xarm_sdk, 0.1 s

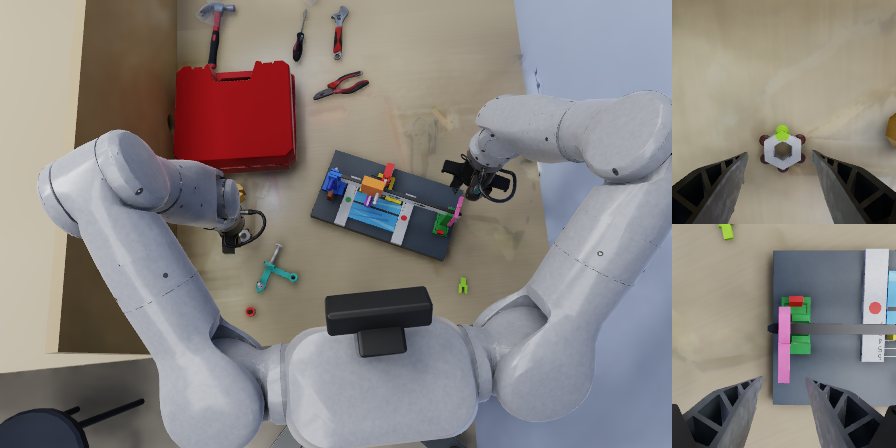R 350 -281 127, -13 6 -99, 43 90 0, 29. L 340 251 38, 1 0 -100, 100 -7 1, 45. Camera 22 50 1057, 30 -3 -95, -10 -99 0
right.set_servo_cartesian([350.5, -281.0, 126.8, -179.9, -8.2, 154.6])
right.set_gripper_position(303)
left.set_servo_cartesian([339.7, 250.7, 38.2, 179.7, 0.2, 86.1])
left.set_gripper_position(468)

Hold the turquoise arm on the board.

right.set_servo_cartesian([353.9, -281.6, 151.2, -180.2, -8.0, 154.7])
right.set_gripper_position(312)
left.set_gripper_position(479)
